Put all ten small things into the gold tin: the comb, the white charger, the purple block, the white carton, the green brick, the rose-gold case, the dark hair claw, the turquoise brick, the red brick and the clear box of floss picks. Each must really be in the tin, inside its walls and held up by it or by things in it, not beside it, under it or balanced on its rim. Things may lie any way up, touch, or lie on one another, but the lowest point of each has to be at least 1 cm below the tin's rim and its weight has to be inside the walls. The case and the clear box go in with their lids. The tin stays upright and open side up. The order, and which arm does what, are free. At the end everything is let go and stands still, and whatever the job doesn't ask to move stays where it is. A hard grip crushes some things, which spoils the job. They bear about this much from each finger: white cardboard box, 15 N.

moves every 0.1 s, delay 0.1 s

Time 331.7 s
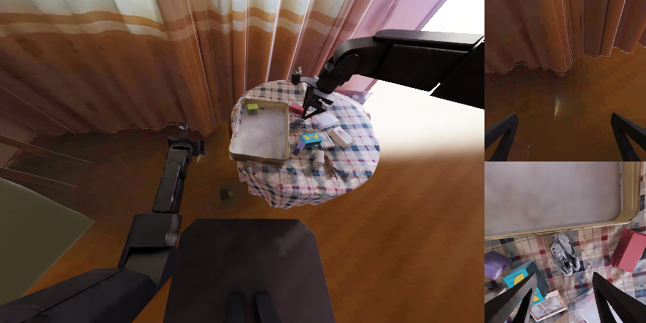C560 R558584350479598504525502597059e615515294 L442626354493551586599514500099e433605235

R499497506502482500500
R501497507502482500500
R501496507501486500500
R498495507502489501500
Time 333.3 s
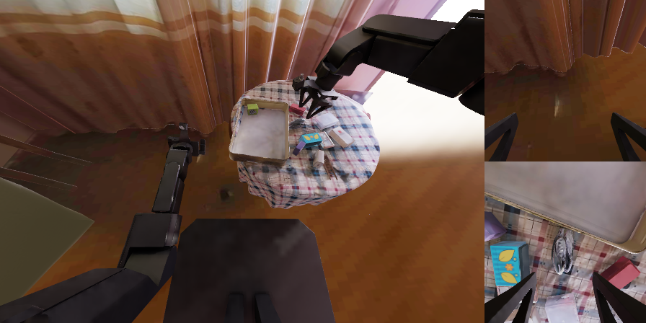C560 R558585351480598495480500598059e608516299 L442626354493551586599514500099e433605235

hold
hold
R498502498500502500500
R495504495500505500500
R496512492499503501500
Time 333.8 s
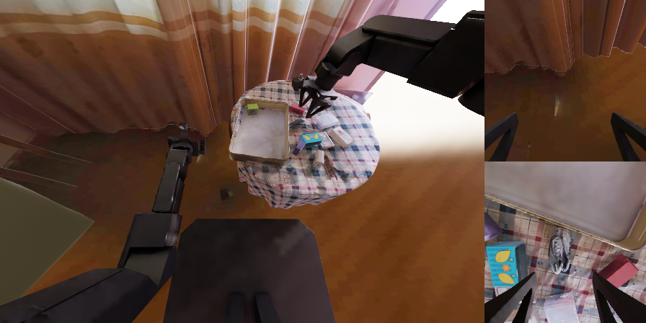C560 R557585353480598498483499599059e608516299 L442626354493551586599514500099e433605235

R501521491
R505525494
R503520497
R503514500
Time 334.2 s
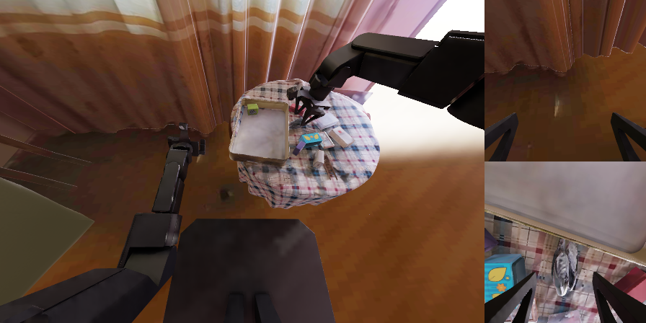C560 R556593350480598496483500599059e608520299 L442626354493551586599514500099e433605235

R503511501
R501509500
R500507500
R499507500
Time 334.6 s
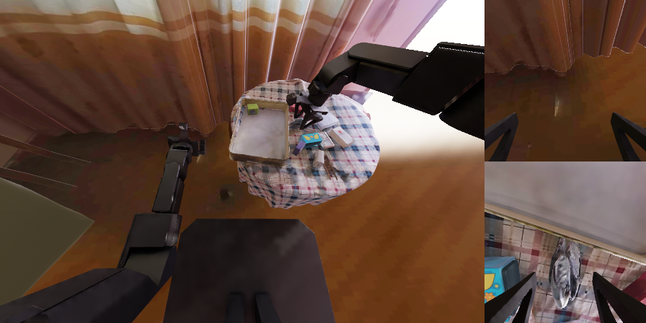C560 R557598350479598496484500599059e608524299 L442626354493551586599514500099e433605235

R500507500
R500505500
R500505500
R499505500
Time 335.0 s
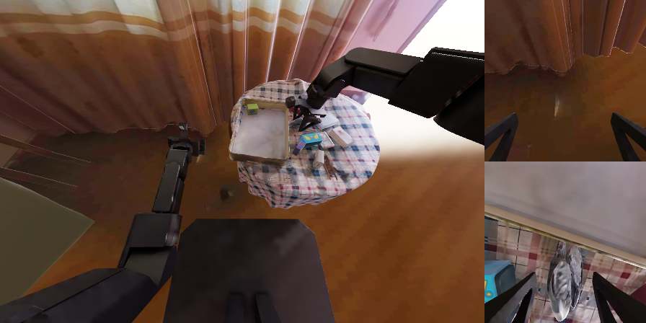C560 R557600350479598497484500599059e607526299 L442626354493551586599514500099e433605235

R499503499
hold
hold
hold
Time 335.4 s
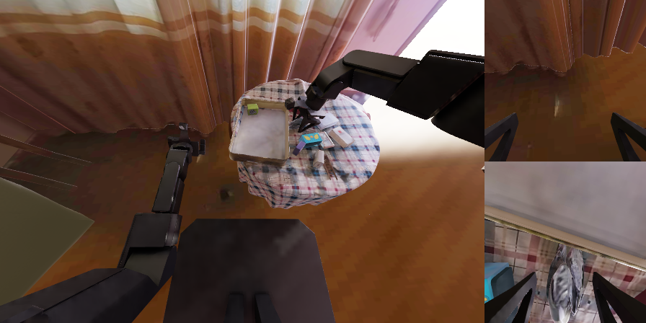C560 R557601350479598496484500599059e607526299 L442626354493551586599514500099e433605235

R500499500500500500460
R500499500500500500460
R500499501500500500464
R500499501500500500478
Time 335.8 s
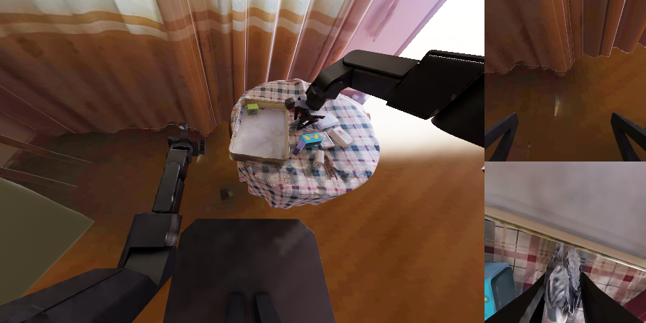C560 R557601350479598496484500599033e607526299 L442626354493551586599514500099e433605235

R500499501500500500478
R500499501500500500478
R503490501
R505480501
R506460502
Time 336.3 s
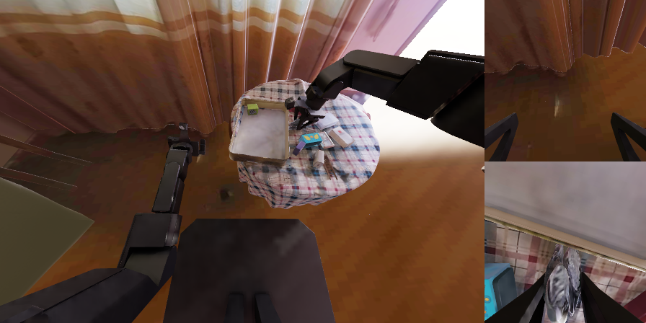C560 R556600349478597494484502599033e607523299 L442626354493551586599514500099e433605235

R506444504
R497453497504502498490
R487473488503504498490
R477486475499501499490
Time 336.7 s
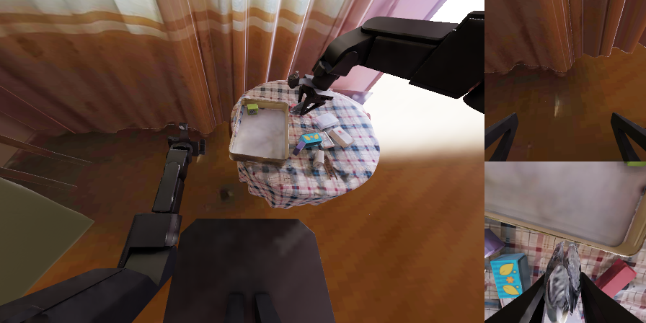C560 R552583350478598499489499599032e608514299 L442626354493551586599514500099e433605235

R486492481
R486491486501500499490
R479494486502504499490
R470496477501502500490
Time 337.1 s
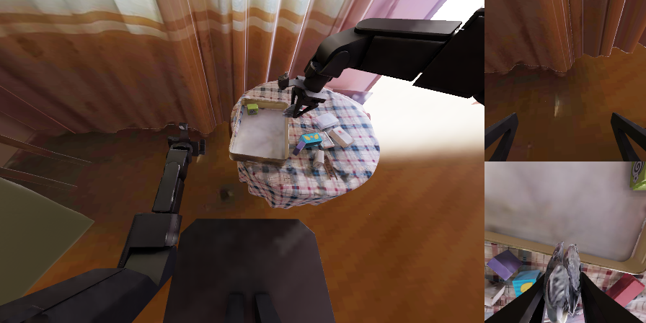C560 R544582345479598499495500600032e608513299 L442626354493551586599514500099e433605235

R478496480
R477498480499499499490
R472498480499502499490
R464498475500500500490e490506507
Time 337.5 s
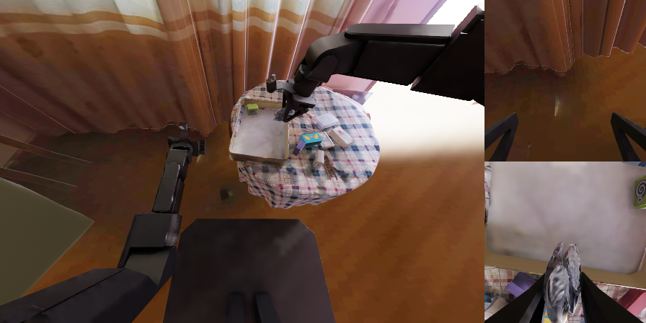C560 R534581339479598501501500600032e607513300 L442626354493551586599514500099e433605235

R473499479e492505505
R473500479499499501490
R472501479499503500490
R465502473499501501490
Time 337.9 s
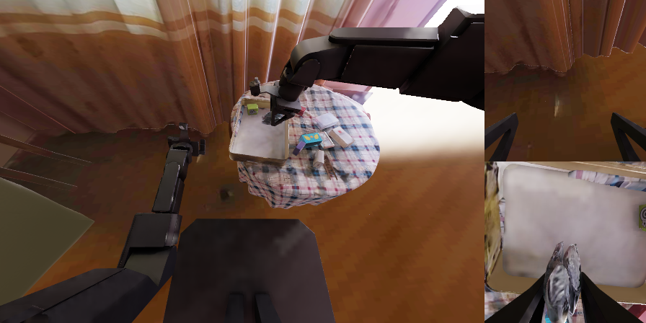C560 R524580334480598503507498600032e602514302 L442626354493551586599514500099e433605235

R473502476
R475506478499499501490
R474510481499503500490
R467514474498501500490
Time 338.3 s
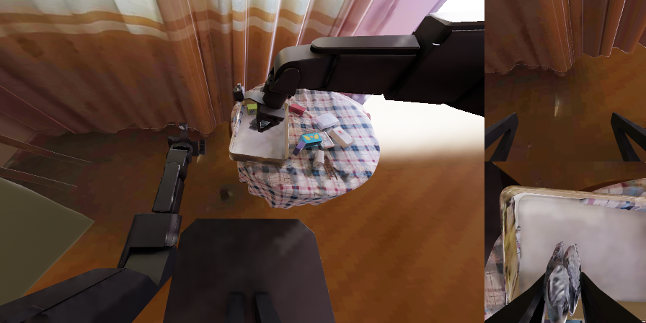C560 R513582328480598503512499599032e596516306 L442626354493551586599514500099e433605235

R476510478
R490518486499499500490e490506504
R499524495500502500490e495509502
R501528494499502498490
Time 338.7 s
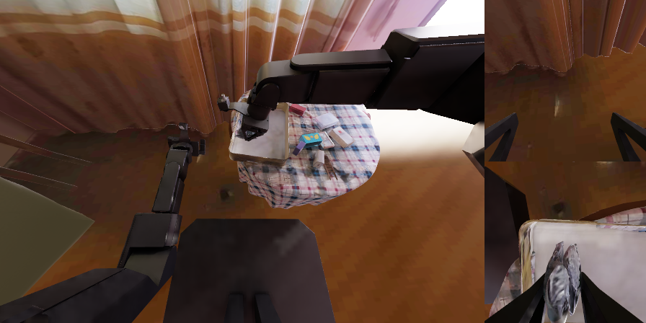C560 R506588324478598504513499599032e591520308 L442626354493551586599514500099e433605235

R498524492
R499516495499501499490
R502513498
R502512499
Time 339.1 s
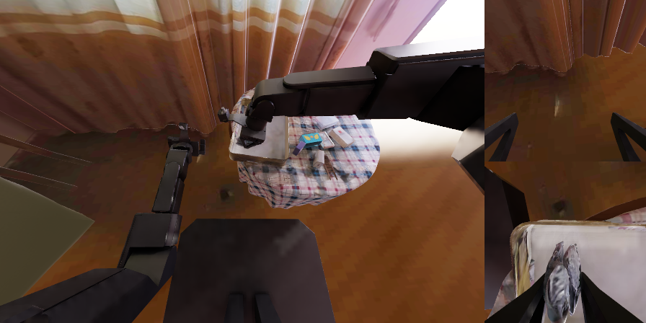C560 R505593322479598504515500599032e589523309 L442626354493551586599514500099e433605235

R503514498499501499490
R502513497
R502512497
R501511498499501499490
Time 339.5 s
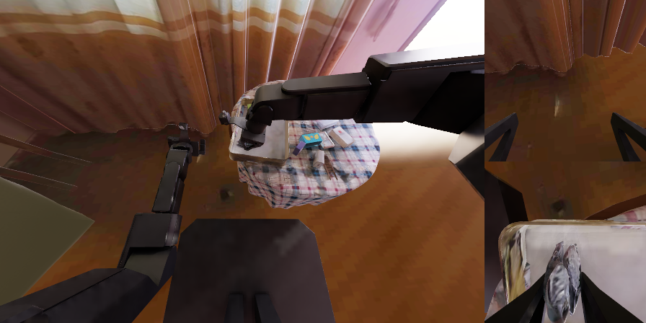C560 R505597323479598504516500599032e589525309 L442626354493551586599514500099e433605235

R502512498
R501510497
R502507497
R501504498
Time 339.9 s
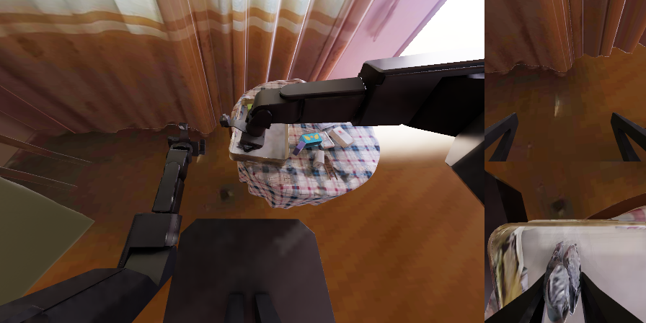C560 R505599322479598504517500599032e589527309 L442626354493551586599514500099e433605235

R502503498
R502503498
R501503498
R501503498
R501502499
hold
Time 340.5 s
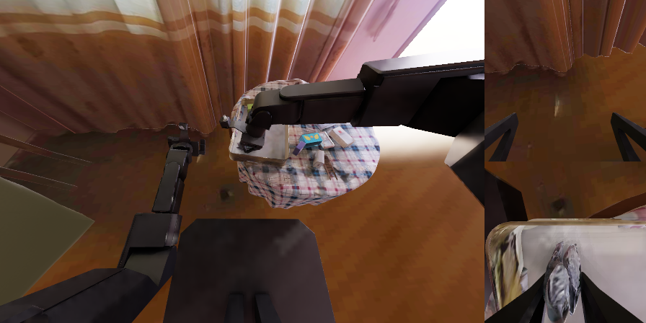C560 R505600322480598503517500599032e588527309 L442626354493551586599514500099e433605235

hold
hold
R500500500500500500514
R500500500500500500509
R500500500500500500507
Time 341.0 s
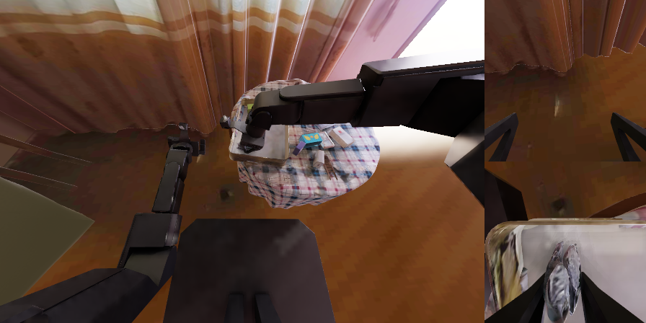C560 R505600322480598503517500599037e588527309 L442626354493551586599514500099e433605235

hold
hold
hold
R500488500
R500476500
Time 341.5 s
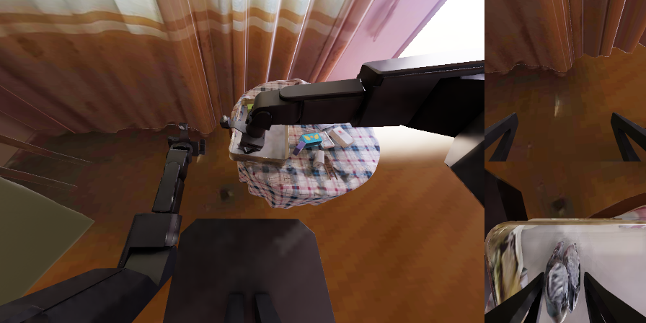C560 R506600322480598503517500599041e589526309 L442626354493551586599514500099e433605235

R502456501
R504439506503498502500
R518449511505496503500
R534470513503496502500
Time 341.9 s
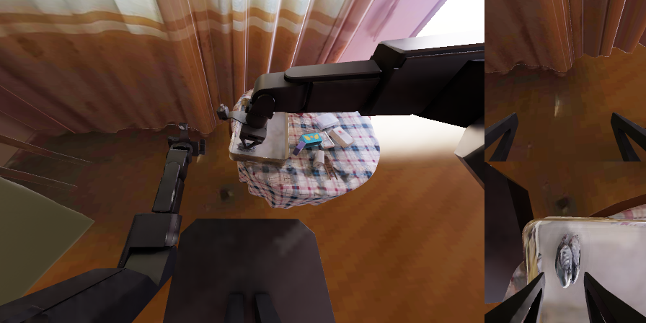C560 R506588321480598501514501599041e591521308 L442626354493551586599514500099e433605235

R543483511501498500500
R529486510
R528486511503499501528
R533489509502496501528
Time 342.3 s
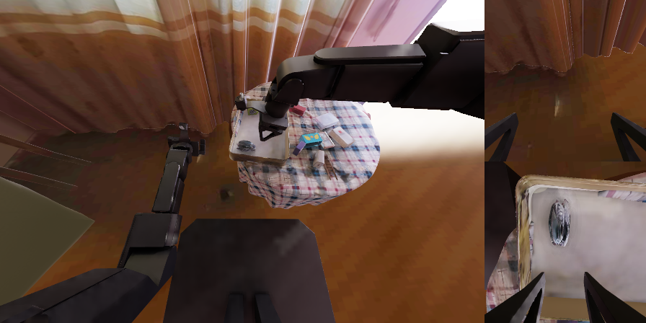C560 R518583322479598500506502600052e602516302 L442626354493551586599514500099e433605235

R544491514502498500517
R533491515
R531492514502500500500
R535492511502497500500
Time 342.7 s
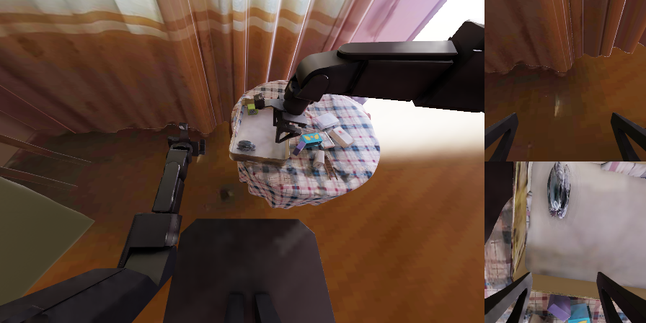C560 R529583324478598497498502600068e610514297 L442626354493551586599514500099e433605235

R545492515502499499500
R535492514
R532492514503500500500
R535493512502497500500
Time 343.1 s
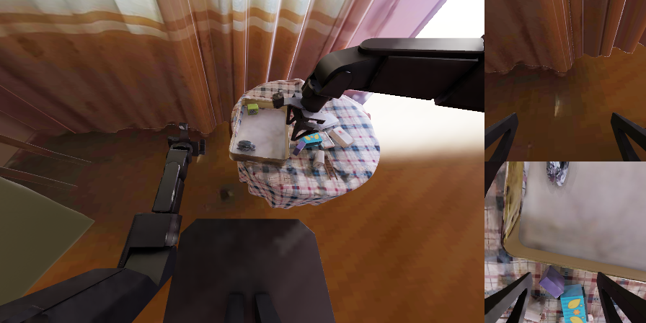C560 R541583326479598496492502600068e616513292 L442626354493551586599514500099e433605235

R545492515502499500500
R535492515503501500500
R529495512503502500500
R526497510502499500500
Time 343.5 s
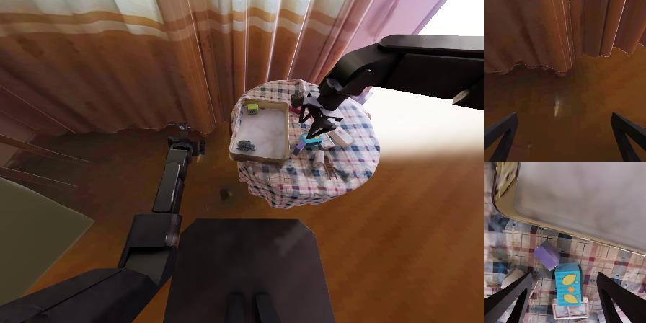C560 R554584328479598496487502599068e621512288 L442626354493551586599514500099e433605235

R528498509501500500500
R525499510502501500500e511505490
R517497507e509505491
R511502504
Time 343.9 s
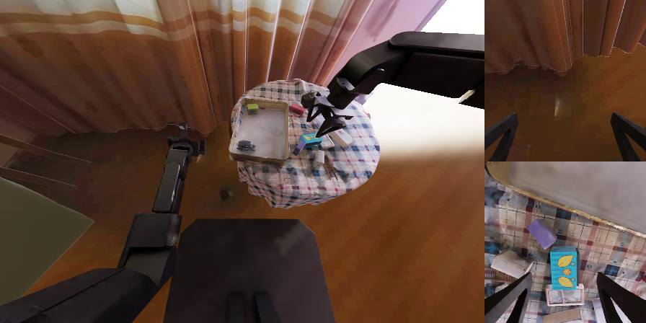C560 R560584330480598496484501599068e622513287 L442626354493551586599514500099e433605235

R510505503501501501500
R509504502500500501500
R509503502
R508502503
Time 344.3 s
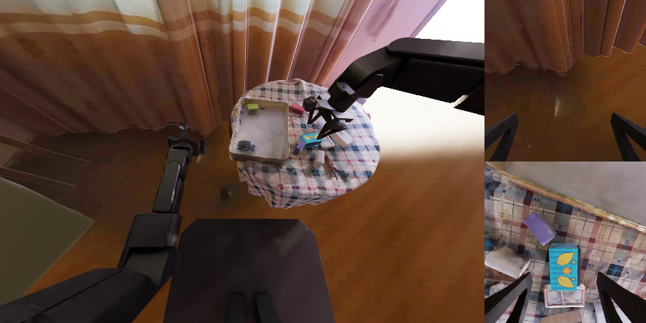C560 R563587331480598495483501599068e623516286 L442626354493551586599514500099e433605235

R507503502501501501500
R507504502
R506501502
R505497502
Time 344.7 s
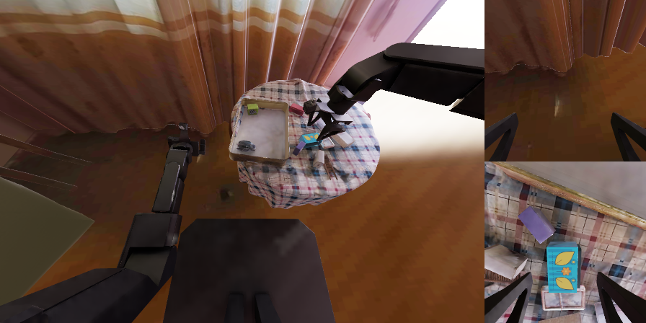C560 R564590331480598495482501598068e623517286 L442626354493551586599514500099e433605235

R504495502
R505495502
R504495502
R504495502
R504497501
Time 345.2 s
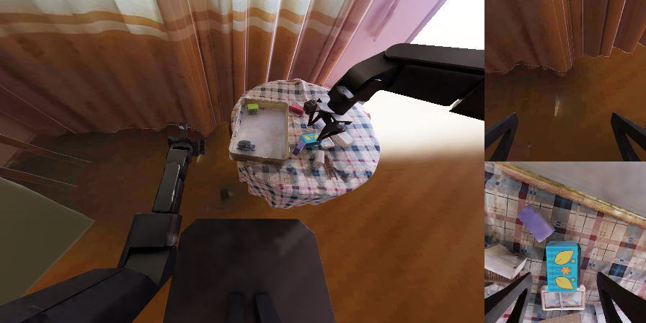C560 R564590331479598496483501599068e623517286 L442626354493551586599514500099e433605235

R503497501
R501498501
hold
hold
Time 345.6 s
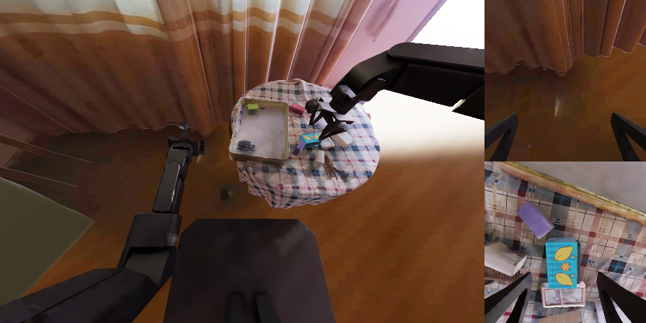C560 R565589331479598496484500599068e624518285 L442626354493551586599514500099e433605235

R501508500500499500500
R501515500
R500518498
R498517497
R496512499
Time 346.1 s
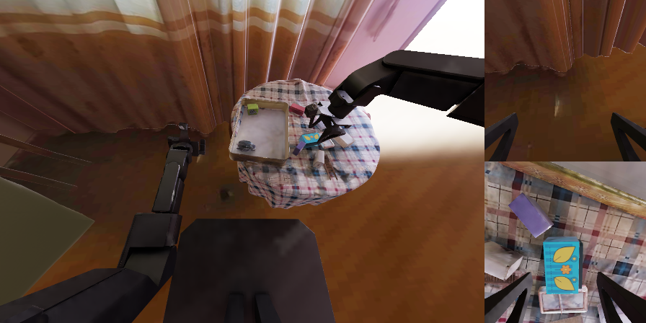C560 R566594331479598497483500599068e624520285 L442626354493551586599514500099e433605235

R497511499
R496511499
R495510499
R494510499
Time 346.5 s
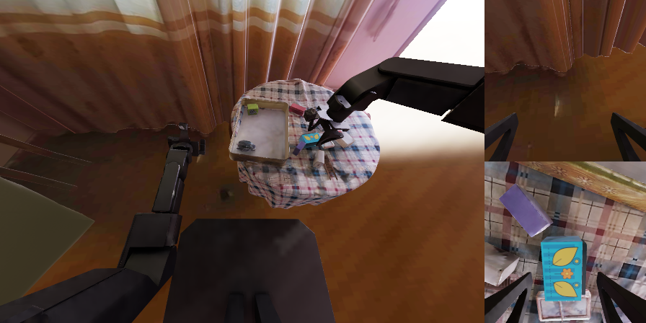C560 R567597331479598497484500599068e624522285 L442626354493551586599514500099e433605235

R494510499
R493509499
R492506499
R492503500
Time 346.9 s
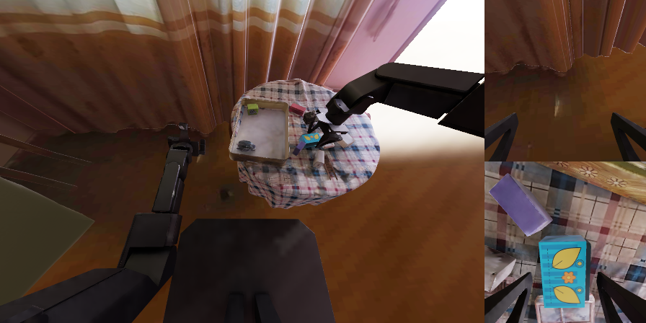C560 R567600331479598496484500599068e624523285 L442626354493551586599514500099e433605235

R492502500
R492502499
R494502499
R497501499
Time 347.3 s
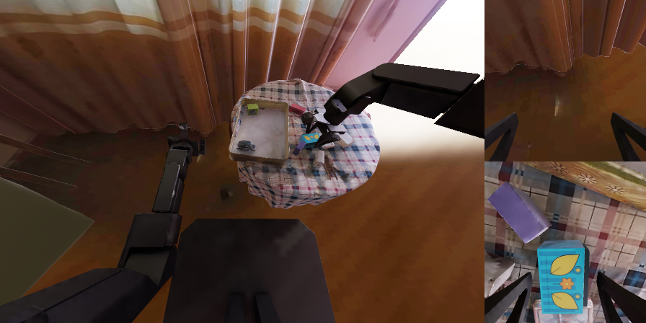C560 R566600331479598496483500599068e623524286 L442626354493551586599514500099e433605235

hold
hold
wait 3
R499500500500500500462
R499500500500500500462
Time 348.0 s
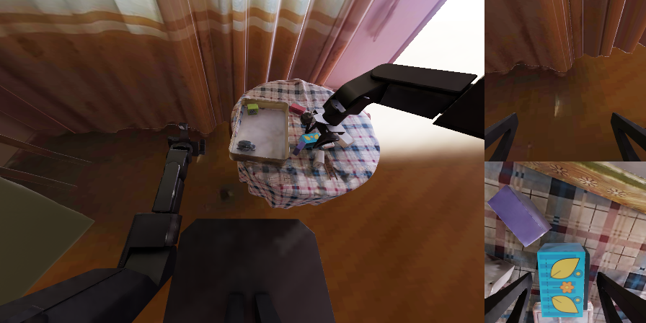C560 R565600331479598496483500599062e623524286 L442626354493551586599514500099e433605235

R500500499500500500475
R500500499500500500489
R501500499500500500489
R501500500500500500489
R501490500
R501481500
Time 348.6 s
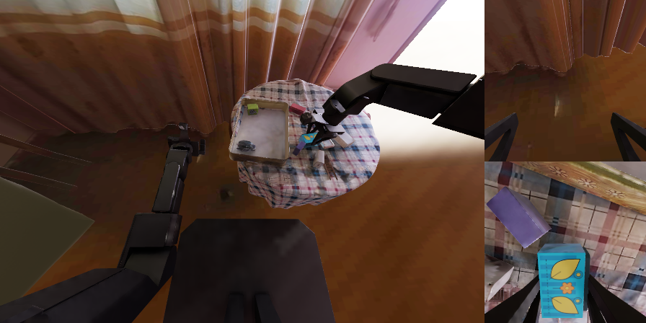C560 R565600331479598496483501599042e623523286 L442626354493551586599514500099e433605235

R500461502
R499443505503500499490
R490451508504503499490
R481469505503505499490
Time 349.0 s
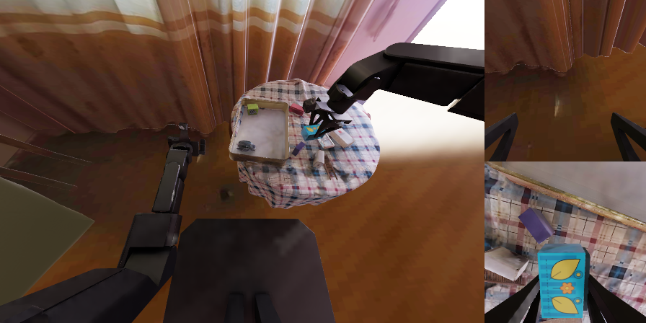C560 R562586332479598496485501599042e622517287 L442626354493551586599514500099e433605235

R473481500500503499490
R477486499
R473487504503499500490
R470493505502503499490
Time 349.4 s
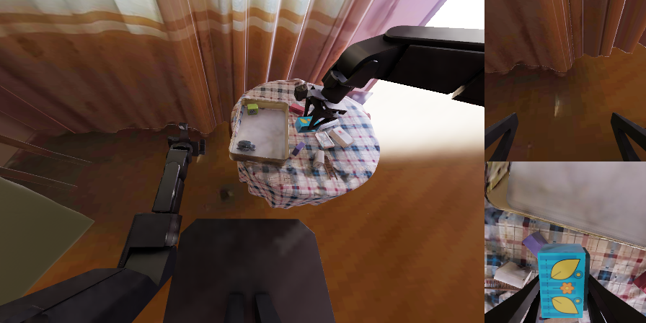C560 R554581333479598497491501600042e619513290 L442626354493551586599514500099e433605235

R461494502501502500490
R470494500e484502513
R473494500500500500490e485502512
R468495504500504501490
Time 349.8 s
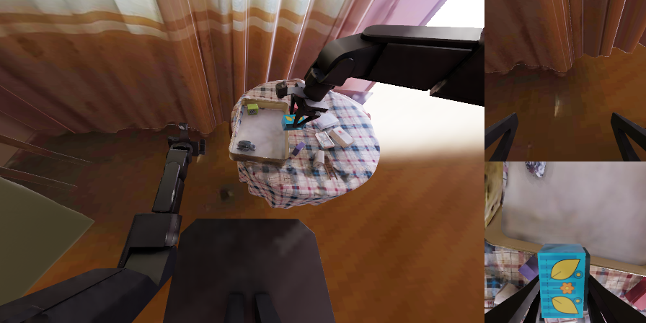C560 R542579335480598500497500600042e612513296 L442626354493551586599514500099e433605235

R459499502500502500490
R469499500
R472498501500501501490
R470498504500505501490
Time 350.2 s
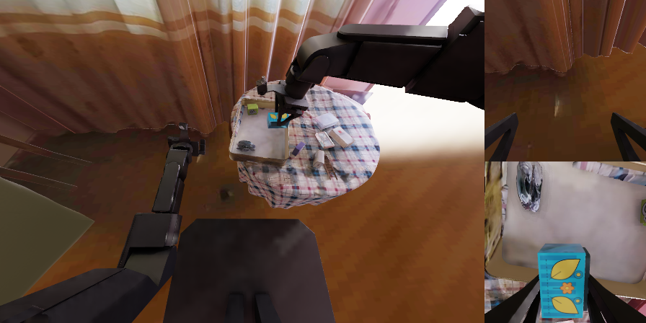C560 R529579336480598501501499600042e604514302 L442626354493551586599514500099e433605235

R460499502500503501490
R470499501
R475505502500502500490
R474510506500506500490e475501511
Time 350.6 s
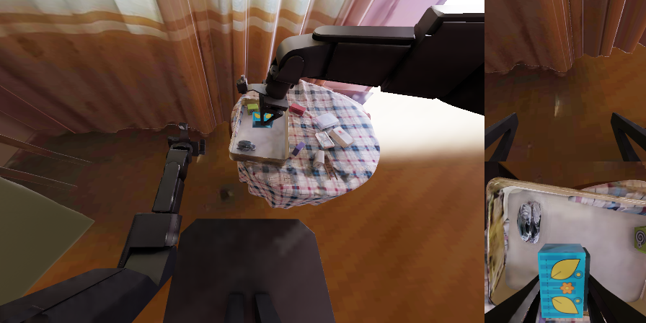C560 R517580337479598502504499600042e596515306 L442626354493551586599514500099e433605235

R465514504499504500490e468504513
R477510501
R492517501500502499490
R504525503500505499490
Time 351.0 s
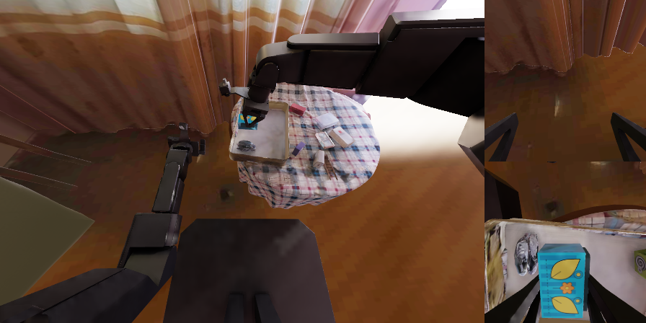C560 R506584338478597503509499600042e587518310 L441626353493551586599514500099e433605235

R505529501499504499490
R505523501499503499490
R503512502
R502510503
